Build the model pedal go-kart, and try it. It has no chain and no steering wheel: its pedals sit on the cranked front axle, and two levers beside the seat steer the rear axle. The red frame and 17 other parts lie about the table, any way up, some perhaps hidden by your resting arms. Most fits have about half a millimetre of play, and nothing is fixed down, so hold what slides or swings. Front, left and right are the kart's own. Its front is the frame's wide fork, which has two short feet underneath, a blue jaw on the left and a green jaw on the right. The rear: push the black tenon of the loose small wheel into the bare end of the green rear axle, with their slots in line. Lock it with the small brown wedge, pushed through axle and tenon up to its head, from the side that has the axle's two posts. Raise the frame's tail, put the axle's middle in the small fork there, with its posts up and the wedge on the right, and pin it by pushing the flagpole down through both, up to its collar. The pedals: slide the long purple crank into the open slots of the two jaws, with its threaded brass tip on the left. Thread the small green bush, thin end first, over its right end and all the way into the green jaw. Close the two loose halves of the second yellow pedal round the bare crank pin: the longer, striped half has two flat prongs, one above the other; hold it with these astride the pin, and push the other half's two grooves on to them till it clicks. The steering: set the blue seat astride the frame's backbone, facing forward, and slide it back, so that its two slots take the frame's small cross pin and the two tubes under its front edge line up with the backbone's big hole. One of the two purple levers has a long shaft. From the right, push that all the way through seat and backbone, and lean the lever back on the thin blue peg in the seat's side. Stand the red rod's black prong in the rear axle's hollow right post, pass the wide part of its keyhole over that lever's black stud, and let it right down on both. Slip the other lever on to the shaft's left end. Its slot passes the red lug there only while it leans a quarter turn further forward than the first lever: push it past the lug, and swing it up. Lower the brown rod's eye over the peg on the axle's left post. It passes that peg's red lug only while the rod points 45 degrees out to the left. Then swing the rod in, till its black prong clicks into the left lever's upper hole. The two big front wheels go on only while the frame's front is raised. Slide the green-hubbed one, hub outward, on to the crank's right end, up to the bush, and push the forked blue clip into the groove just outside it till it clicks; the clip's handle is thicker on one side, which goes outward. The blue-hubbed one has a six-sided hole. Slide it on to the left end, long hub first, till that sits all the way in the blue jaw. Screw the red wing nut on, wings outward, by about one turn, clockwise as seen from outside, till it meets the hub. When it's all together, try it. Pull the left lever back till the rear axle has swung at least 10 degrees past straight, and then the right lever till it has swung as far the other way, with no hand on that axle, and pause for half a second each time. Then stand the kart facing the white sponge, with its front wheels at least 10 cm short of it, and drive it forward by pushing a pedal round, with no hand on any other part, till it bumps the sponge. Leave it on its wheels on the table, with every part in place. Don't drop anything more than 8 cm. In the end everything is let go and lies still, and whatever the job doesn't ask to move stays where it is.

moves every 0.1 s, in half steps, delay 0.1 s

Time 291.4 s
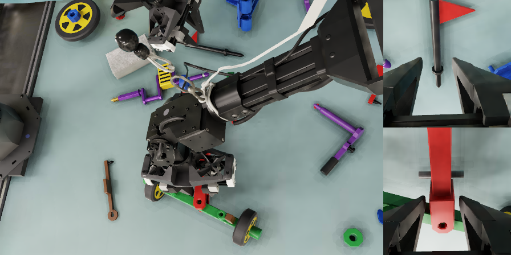C563 R461668290500598482599498490030 L462665371529596494540494592027

R495502508506500499500
R492498505
R492498505
R492500505
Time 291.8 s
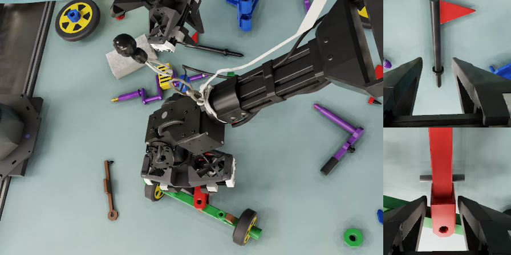C563 R461669291500599484599498490029 L461665371529596494540494592027

R492500505
R492498505
R492498505
R492498505
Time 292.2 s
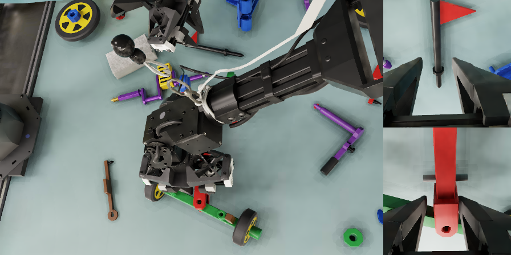C563 R460669291500599484599498490029 L461665371528596494540494592027

R494500504
R494498504
R496498504
R496498504
R496498504
R496498504
R496498504
R496498504
R496498504
R496498504
R496498502
R498500504
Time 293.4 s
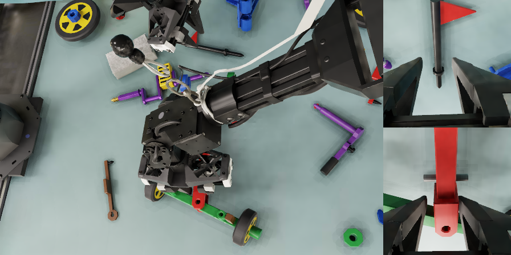C563 R459668291500599485599498490029 L461665371528596494540494592027

hold
hold
R502498504500502500510
R503494506500504500510
R503492506500504500506
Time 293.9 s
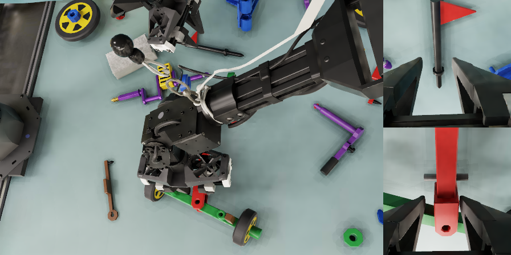C563 R459668291500599485599499490035 L461665371528596494540494592027

R505490508
R505474510
R505458514
R503444514
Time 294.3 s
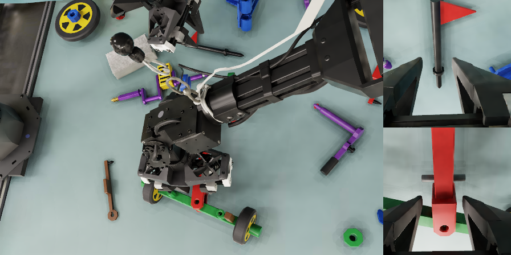C563 R460667291501599485599498489038 L461665371528596494540494592027

R499438512
R497454508
R497472508
R499482506
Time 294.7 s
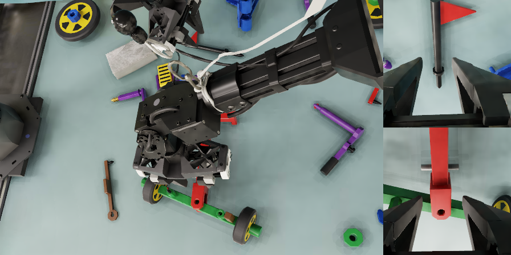C563 R460661292501599485599497489038 L461665371528596494540494592027

R498484504
R496484504
R498486504
R496484504
R498486504
R496484504
R496484504
R496484504
R498484504
R498484504
R498488504
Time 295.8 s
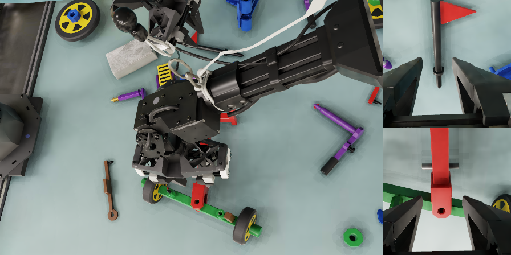C563 R460660293501599485599497489038 L461665371528596494540494592027

R498490504
R498490504
R498494504
R500494502
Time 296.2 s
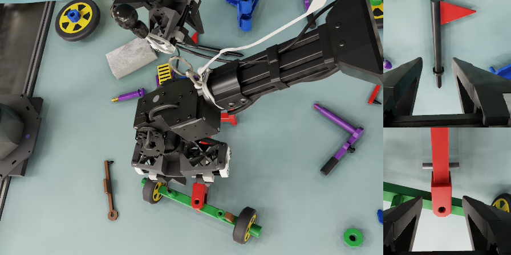C563 R460660293500599485599498488038 L461665371528596494540494592027

R500494502
R500494502
R500496502
R500496500
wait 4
L504508500498498500500
L508514499496500500500
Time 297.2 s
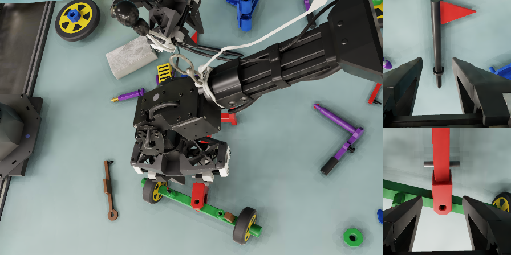C563 R460659293500599485599498488038 L461666371528596493540495592027

L510518499494500503500
L514514503
L516514505
L516514503
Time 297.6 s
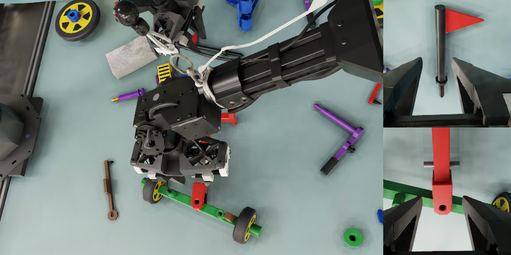C563 R460659293500599485599498488038 L462670370526596491539498592027

L514506503
L514502503
L514504501
L514508501
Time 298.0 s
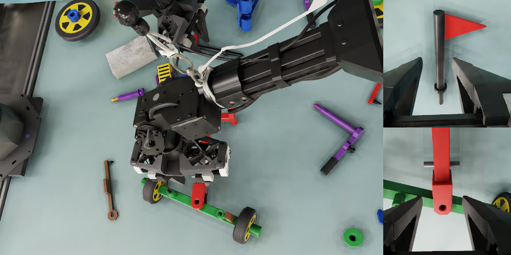C563 R460659293500599485599498488038 L462673370526596491539499592027

L514502501
L512498501
L512498501
L512500503
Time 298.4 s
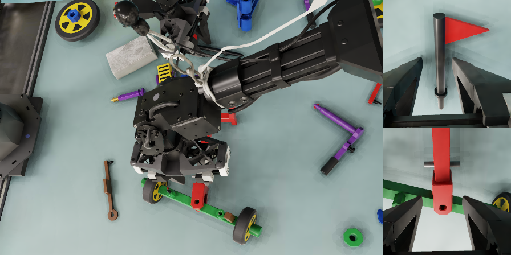C563 R460659293500599485599499488038 L463675370526596491539499592027

L512500501
L512496501
L512494501
L510492503
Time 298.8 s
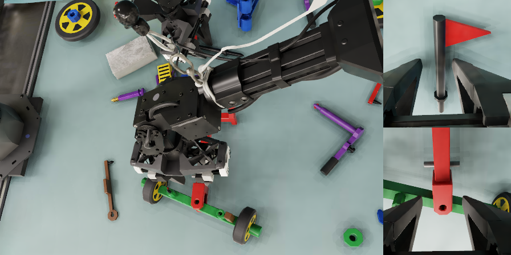C563 R460659293500599485599498488038 L464676370526596491539499592027

L510492501
L510490501
L508492501
L508492503
L508492503
L508492503
L508492501
L508492501
L506492503
L508494501
L506494501
L506494503
L506494501
L506492503
L506494501
L506494501
L506494501
L504494502
L504494502
L504494502
L504496502
L502496502
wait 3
L502498500498500498473
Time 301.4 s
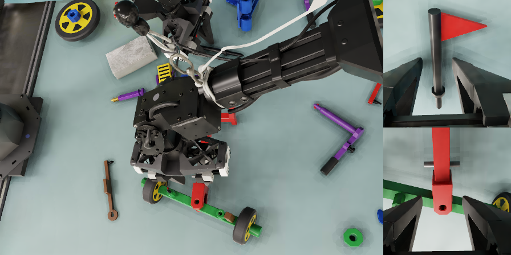C563 R460659293500599485599498488038 L464675370527596491539498592027

L500500500498500498473
L500500502500500500486
L500500502500498500493
L498500502500498500493
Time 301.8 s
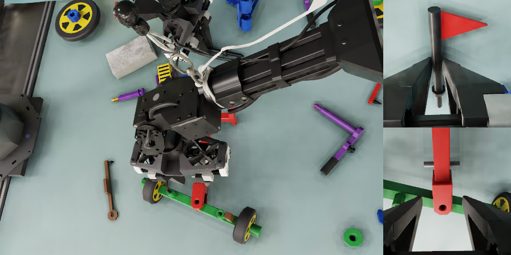C563 R460659293500599485599498488038 L465675369527596490540498592008

L498500502500498500493
hold
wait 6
R506482503
R512464505
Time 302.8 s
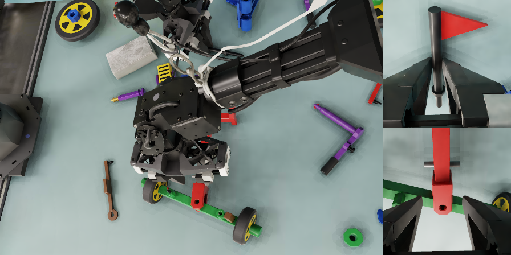C563 R460659293500599485599499488038 L465675369527596490539498592008

R519440512501490508500
R519430516503480516500
R520424520506472522500 L500484500
R518426523508468523500 L502464498
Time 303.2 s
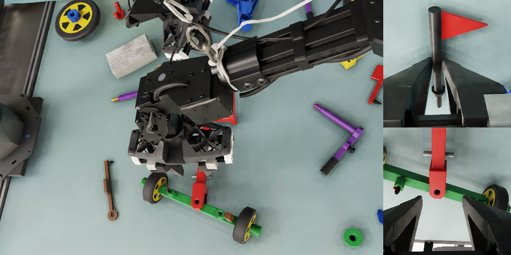C563 R463648295494599485600505496038 L465675369527596490539498592008

R518428523510466525500 L499442488508510499493
R520432522510464525500 L500424478516518499493
R522432522512464523500 L499422464524528500493
R524434522514466523500 L494432452528534502493
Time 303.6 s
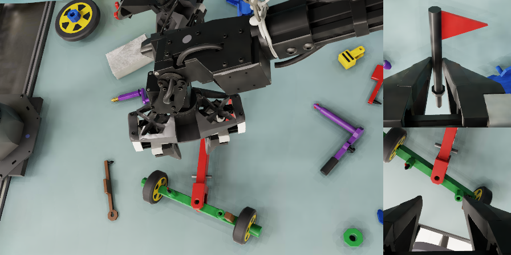C563 R466634299481597489596521518038 L464666368526596494544493589008

R526438522516466523500 L488438451530534501493
R528438522518466523500 L486440455532534501493
R530440524520466520500 L485438461532532501493
R530442522520466520500 L485438463532532499493
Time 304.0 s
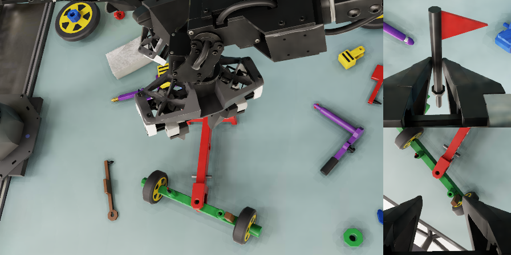C563 R471621303468594493586532540038 L462654360526596507561478576008

R532446523522468520500 L485436465534532499493
R534450521524468518500 L485434467536532497493
R536452521526468518500 L483436467536532497493
R538452521526468518500 L483438465536532497493
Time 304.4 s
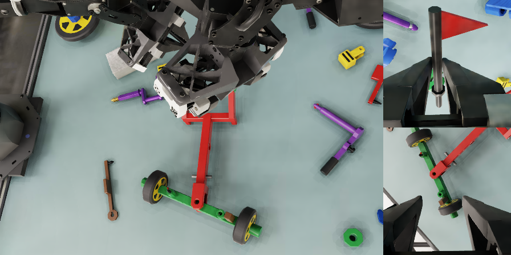C563 R478609306456590498570536561038 L460643353531593521573463558008

R538454519525470516500 L485442467536530499493
R538456521527470516500 L487448469536530499493
R538462521529470516500 L489454469536530499493
R538464521531472515500 L489458469538532499493
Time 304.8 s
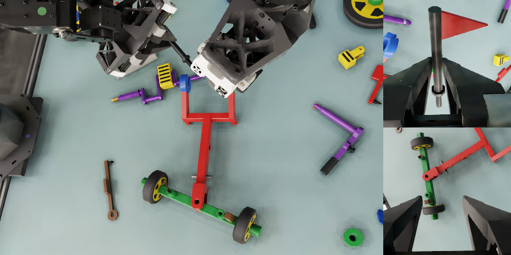C563 R486598310444583503552532579038 L457632347538586533580452535008

R538468519531474513500 L493466468538530501493
R538472517531476511500 L497470466538530501493
R533478515529478510500 L501478466538530503493
R531480515527480508500 L503482466538530503493
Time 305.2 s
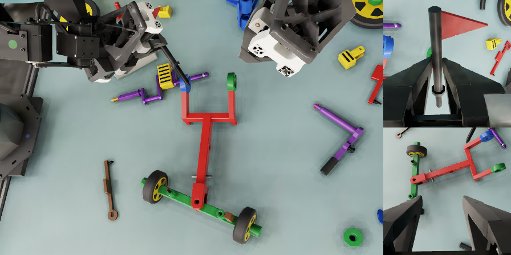C563 R496589313434575509535520591038 L456625341545578544583445510008

R525486512525482506500 L505488461538530503493
R523490510523484506500 L506494457541530505493
R519494506520484504500 L510502453541530505493
R516496505518486502500 L514506451541530505493
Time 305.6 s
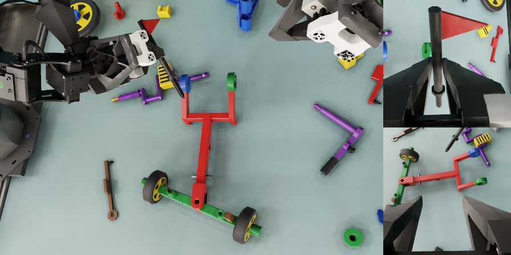C563 R503583314427568512523508597038 L456622334553567551583446485008

R510500499512486501500 L516520448541532509493
R505502494508486501500 L517528446541532509493
R501506492502488500500 L517534442539532509493
R495508488500490498500 L517540438539532509493
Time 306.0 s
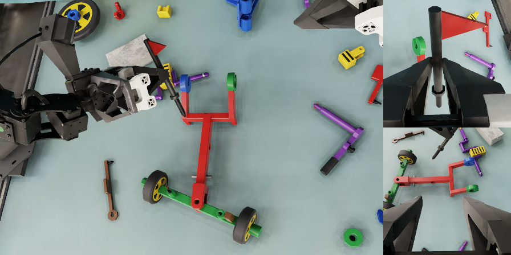C563 R509580314423562511515501599038 L458623325562557554578453459008

R488514495500494496500 L517542436539530509493
R484516497499496494500 L516544432541532509493
R482518498499498492500 L512544429539532507493
R482518500499498492500 L510546427539534507493
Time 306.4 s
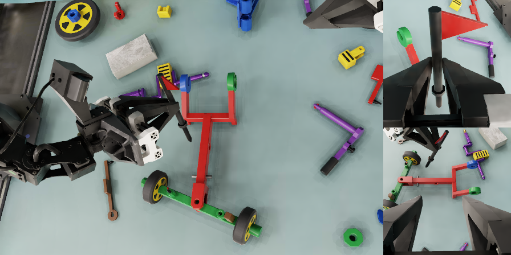C563 R510579313421561510512500599038 L461629313570548553570466437008

R482518500499498492500 L505544423539534505493
R480518500499498492500 L505544423539534505493
R480518500499498492500 L502532448526522504493
R480518498499498492500 L500530454522520502493
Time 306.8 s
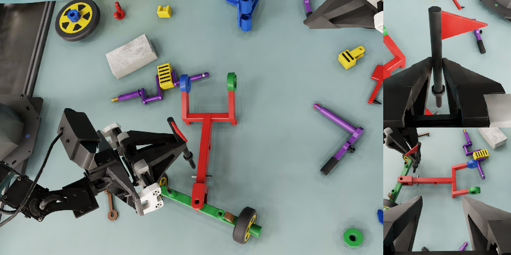C563 R510579313421561510512500599038 L462635300579540547557481420008

R480518500497500492500 L498528456522520502493
R480518500497498492500 L498530458524520502493
R480518500499498492500 L497524468518514500493
R480518500499498492500 L498522474514512501493
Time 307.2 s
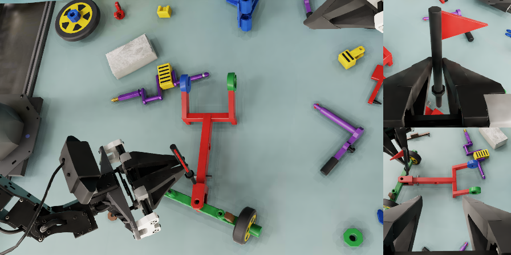C563 R510579313421561509512500599038 L461638293584535542548489413008

R480518500499500492500 L498520478514510501493
R480516500499500494500 L496520476514510501493
R480518498499498492500 L496518474514510501493
R480518496497496492500 L496518482512508501493
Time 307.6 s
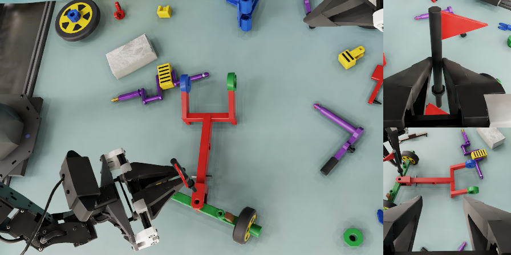C563 R510579314422561510513500599038 L461639290586533539544493410008

R480518496497496492500 L499516484510508501493
R480516498499498494500 L497518484510508501493
R480516500499500494500 L496518482510508501493
R480518498499498492500 L497518484510508501493
